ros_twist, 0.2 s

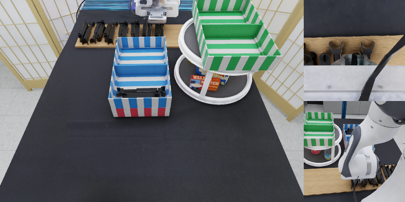R 269 50 56, -18 -1 -98, -1 100 -1, 14. Camera 1133 71 566, -59 -3 -81, -5 100 0

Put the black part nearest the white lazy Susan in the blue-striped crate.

twist: {linear: {x: 0.001, y: 0.002, z: -0.006}, angular: {x: 0.05, y: -0.03, z: 0.00}}
gripper: {position: 0.000}
